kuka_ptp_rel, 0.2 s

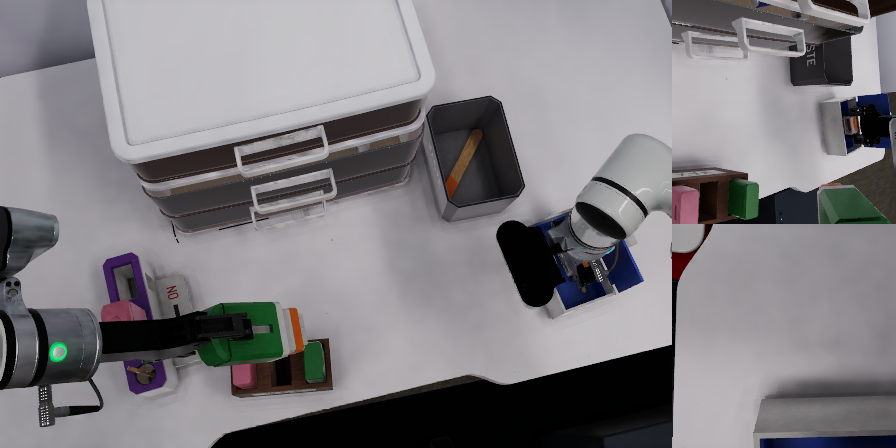R joints 32 93 -128 -69 45 75 -61, 307 -317 55, 2 -17 -98, 99 14 0, 44. L joints -25 -68 104 102 -108 -73 -28, 263 110 311, -1 -71 -70, -1 -70 71, 33. Camera 159 27 978, 27 -6 -96, -21 -98 0

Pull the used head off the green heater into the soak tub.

R: PTP_REL {A1 0.15, A2 1.72, A3 -0.53, A4 3.62, A5 -0.66, A6 -2.42, A7 -1.01}
R: GRIP(0.0)
L: GRIP(0.0)
